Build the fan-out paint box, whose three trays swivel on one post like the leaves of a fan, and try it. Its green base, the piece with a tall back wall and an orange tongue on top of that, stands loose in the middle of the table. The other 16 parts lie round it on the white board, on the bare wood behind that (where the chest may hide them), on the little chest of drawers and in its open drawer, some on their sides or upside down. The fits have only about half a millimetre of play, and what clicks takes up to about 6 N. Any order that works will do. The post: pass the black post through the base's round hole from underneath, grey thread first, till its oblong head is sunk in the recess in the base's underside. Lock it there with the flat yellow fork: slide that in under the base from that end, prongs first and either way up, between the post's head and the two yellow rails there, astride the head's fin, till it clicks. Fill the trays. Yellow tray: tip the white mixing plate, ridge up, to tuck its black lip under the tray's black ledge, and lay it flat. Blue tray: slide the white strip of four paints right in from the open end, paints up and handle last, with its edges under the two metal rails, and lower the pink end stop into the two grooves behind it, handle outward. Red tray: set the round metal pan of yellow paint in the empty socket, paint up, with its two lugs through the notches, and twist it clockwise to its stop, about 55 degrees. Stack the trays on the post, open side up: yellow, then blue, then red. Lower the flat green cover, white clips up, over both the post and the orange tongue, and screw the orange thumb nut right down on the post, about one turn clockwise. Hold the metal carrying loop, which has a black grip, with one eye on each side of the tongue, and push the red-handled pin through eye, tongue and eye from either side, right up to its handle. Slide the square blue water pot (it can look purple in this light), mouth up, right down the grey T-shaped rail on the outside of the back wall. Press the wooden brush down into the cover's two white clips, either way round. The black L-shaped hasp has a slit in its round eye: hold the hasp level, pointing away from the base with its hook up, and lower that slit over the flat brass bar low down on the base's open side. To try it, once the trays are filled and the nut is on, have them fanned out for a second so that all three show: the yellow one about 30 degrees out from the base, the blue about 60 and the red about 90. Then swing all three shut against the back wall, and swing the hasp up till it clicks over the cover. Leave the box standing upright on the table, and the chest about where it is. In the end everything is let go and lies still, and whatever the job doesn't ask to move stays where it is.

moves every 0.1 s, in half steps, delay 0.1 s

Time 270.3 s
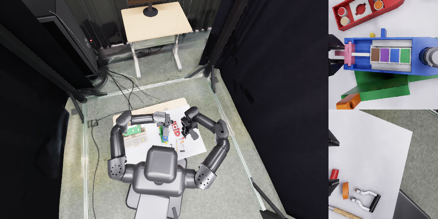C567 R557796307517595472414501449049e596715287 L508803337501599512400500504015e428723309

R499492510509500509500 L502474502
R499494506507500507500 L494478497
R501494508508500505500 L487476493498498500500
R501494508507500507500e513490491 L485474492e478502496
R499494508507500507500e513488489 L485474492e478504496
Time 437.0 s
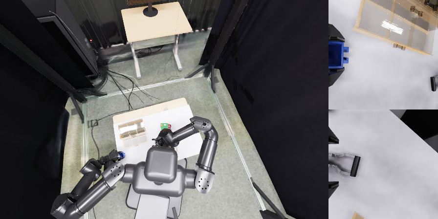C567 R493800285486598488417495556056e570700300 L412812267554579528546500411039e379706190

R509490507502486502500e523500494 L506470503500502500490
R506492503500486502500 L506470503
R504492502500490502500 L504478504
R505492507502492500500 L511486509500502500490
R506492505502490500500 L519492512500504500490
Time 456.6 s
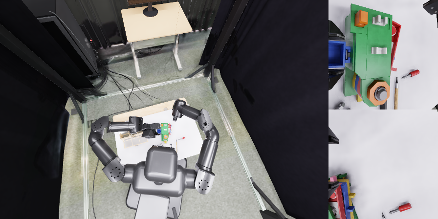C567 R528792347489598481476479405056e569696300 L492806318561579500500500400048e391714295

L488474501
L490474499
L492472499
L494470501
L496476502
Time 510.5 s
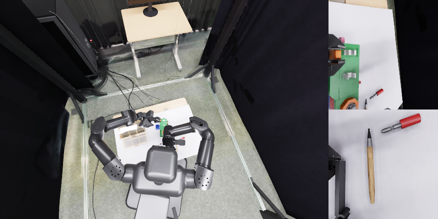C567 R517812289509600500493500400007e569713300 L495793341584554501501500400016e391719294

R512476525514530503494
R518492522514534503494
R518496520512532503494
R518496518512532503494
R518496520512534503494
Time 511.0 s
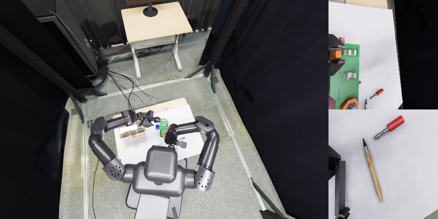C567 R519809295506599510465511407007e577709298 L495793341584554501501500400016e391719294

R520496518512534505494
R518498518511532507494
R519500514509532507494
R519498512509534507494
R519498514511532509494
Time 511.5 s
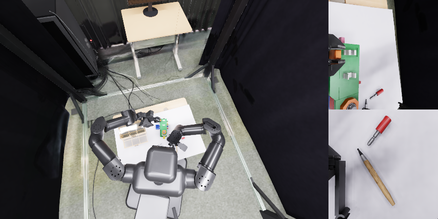C567 R523807301504598519438517423007e588711293 L495793341584554501501500400016e391719294

R517498514511532509494
R517498516511532509494
R517498516511532511494
R518496518513530511494
R518496520513530513494
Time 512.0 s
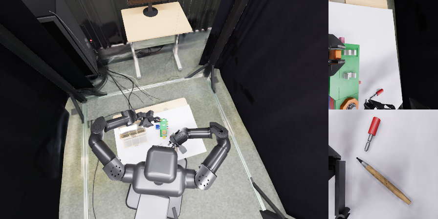C567 R527807306501595530417518446007e598714285 L495793341584554501501500400016e391719294

R518496520513530513494
R520498520513530513494
R520498522513528515494
R524496524515528515494
R526496527516526518494
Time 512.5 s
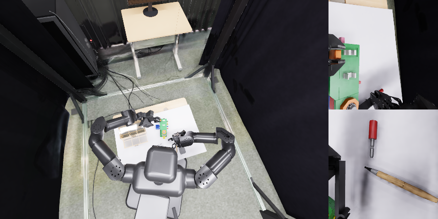C567 R531805313498590543405511472007e607718276 L495793341584554501501500400016e391719294

R526500527516524518494
R529506533518522518494
R531510537522520518494
R537514538523514514494
R535518530519510512494
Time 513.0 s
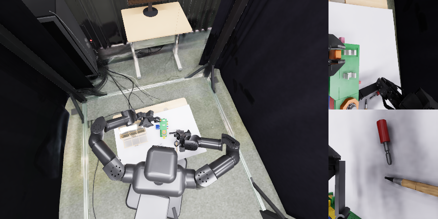C567 R537805323491579561401497489007e614722266 L495793341584554501501500400016e391719294

R532514525515508508494
R526512519512504505494e507502489
R521510516512502503494
R521508516510500501494
R515508513508500501494
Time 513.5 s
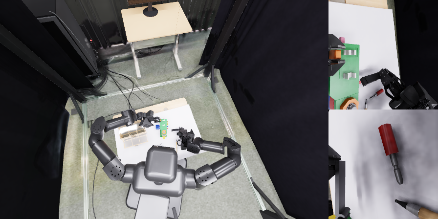C567 R542807329489570571401492492007e616724262 L495793341584554501501500400016e391719294

R515508510506502501494
R513508507506502501494
R513506509506500501494
R513506509506500501494
R510504505
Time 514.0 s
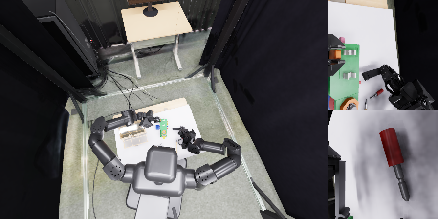C567 R545808332488565575401491491007e616725261 L495793341584554501501500400016e391719294

R506506499
R504504498
R502502498
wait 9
R502508500
R502514500
R500516500
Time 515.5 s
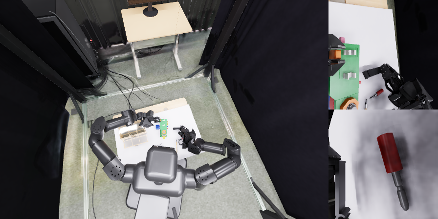C567 R546809332489565576401492492007e616725261 L495793341584554501501500400016e391719294

R498516500
R498516500
R498516498
R498510500
R498506500
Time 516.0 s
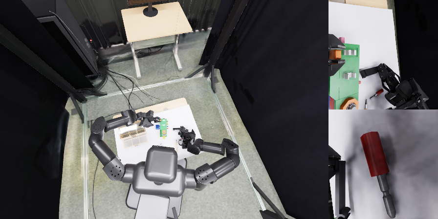C567 R546813332489565575401492492007e615727261 L495793341584554501501500400016e391719294

hold
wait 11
R500500500498500500516
R500500500498500500516
R500498500500500500513
R500496504
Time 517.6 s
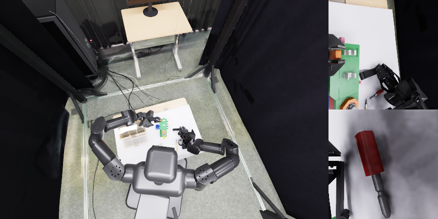C567 R545813332488565575401492492021e615727261 L495793341584554501501500400016e391719294

R502496504
R502496502
R502496502
R502496504
R500496504
R500496504
R500494504
R502494502
R502496502
R502496504
R502496504
R502496504
R500496504
R500496504
R500496502
R502496502
R502496502
R503470488502500500516
R505444474502500500516
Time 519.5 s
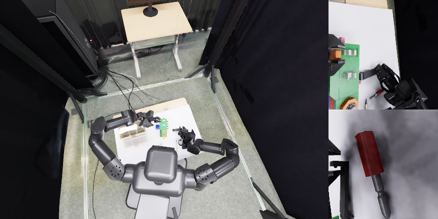C567 R546812331488565575401492492026e616726260 L495793341584554501501500400016e391719294

R504434482495504510511
R501436494490506519500
R501456506487508527500
R501480508485510531500
R505492509483512529500
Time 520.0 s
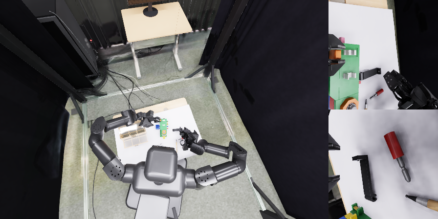C567 R545802327479571567404473499037e621719253 L495793341584554501501500400016e391719294

R505494509483512529500
R505494511483512529500
R507496509481514528500
R507494511481514526500
R505494511481512526500
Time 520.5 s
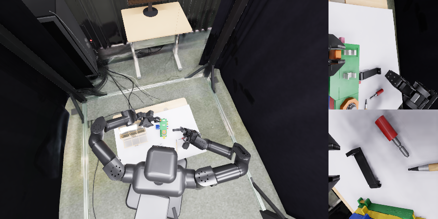C567 R546803327466576556415450517037e622717250 L495793341584554501501500400016e391719294

R505494511481512526500
R507496511480512524500
R507496511478512524500
R505496511478514524500
R505496511478514524500
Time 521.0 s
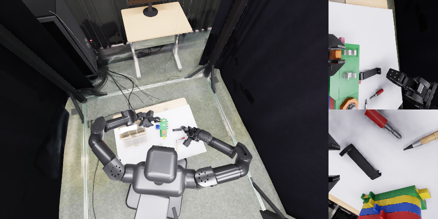C567 R546804327453577544432437538037e622716250 L495793341584554501501500400016e391719294

R503496508478512524500
R505498511476512522500
R505498511476512522500
R505498511476512522500
R505500509474512522500
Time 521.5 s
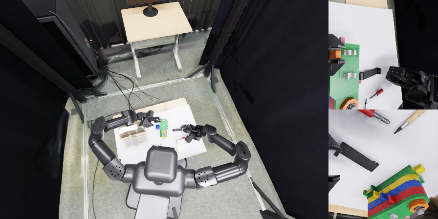C567 R546804327441574531451436559037e621717253 L495793341584554501501500400016e391719294

R506502505472512521500
R506504505472512519500
R506504505470510517500
R504504502470510519500
R504506504470510519500
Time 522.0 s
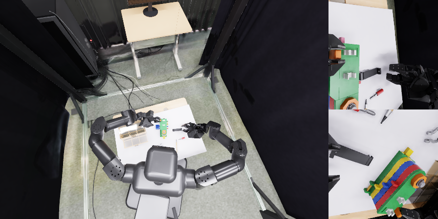C567 R546804328429568518470447579037e618720258 L495793341584554501501500400016e391719294

R506510501468510517500
R504508500468510515500
R504508498468508515500
R502506498468508517500
R504508500468508515500
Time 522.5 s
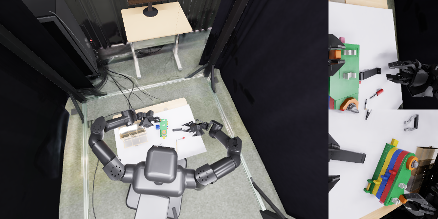C567 R547805328419559506484469594037e614725263 L495793341584554501501500400016e391719294

R504508498466506515500
R502508500466506515500
R502508500467506513500
R502506500467506513500
R500504502481504508500
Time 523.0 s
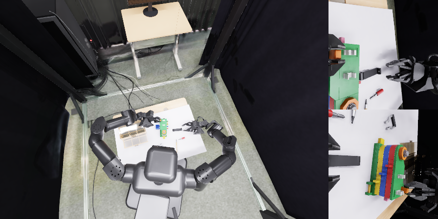C567 R547806327412547494492498600037e610730267 L495793341584554501501500400016e391719294

R500504502494502501500
hold
R500496502
R500496502
R500496502
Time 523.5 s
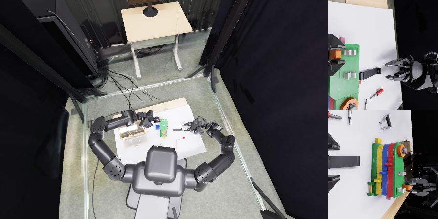C567 R547806327412546493492501600037e609732268 L495793341584554501501500400016e391719294

R500496502
R500496502
R500496502
R500496502
R502496502
R502496502
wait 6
R490512499502496500500
R482520496502492500500
R481524492500490500500
R490524495
R498522498
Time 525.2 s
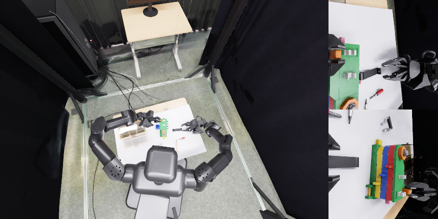C567 R544809327412546489487499599037e606735270 L495793341584554501501500400016e391719294

R500522496
R498520496
R498518496
R498518498
R498514498
